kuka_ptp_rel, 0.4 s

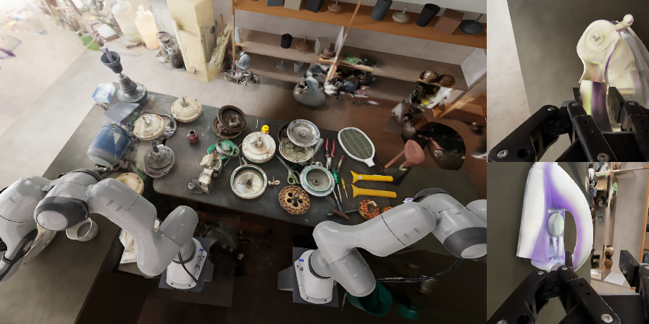R joints -57 43 -37 -95 86 95 -35, 241 -962 163, 86 2 -51, 51 -6 86, 53. L joints 64 43 50 -95 -76 107 -8, -23 1016 156, 56 25 -79, -34 -80 -49, 33. Camera -139 45 1180, 50 3 -87, 9 -100 2

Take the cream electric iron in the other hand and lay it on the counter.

R: GRIP(52.6)
L: PTP_REL {A1 0.30, A2 0.50, A3 -0.44, A4 -0.03, A5 -0.38, A6 0.31, A7 0.46}
L: GRIP(0.2)
